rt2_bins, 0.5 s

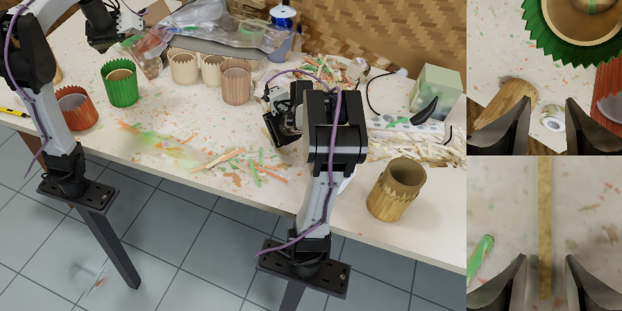R 345 -148 32, 44 50 -75, 77 -64 2, 29. L 361 394 213, 33 4 -94, -85 -43 -32, 26. Camera -362 -270 852, 58 21 -79, 34 -94 0

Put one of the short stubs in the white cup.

0 132 129 150 133 115 134 167 128 128 128 128 128 128 178
